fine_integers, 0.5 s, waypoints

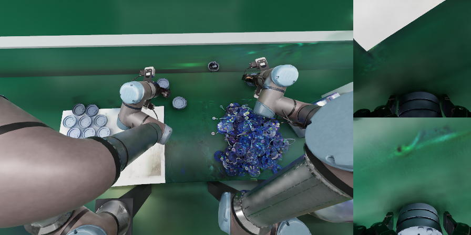R 639 -405 14, 44 -17 -88, 34 94 0, 77. L 615 94 10, 50 -29 -81, 51 86 0, 70. Camera 233 38 723, 28 -2 -96, -3 -100 1
63926,-40465,1375,4628,26116,-1215,7701,61465,9415,1037,6679,24458,-2110,7019

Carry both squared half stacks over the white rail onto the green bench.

63458,-40343,1048,4372,24637,-1464,6679,61400,9457,933,6668,24477,-2155,6986
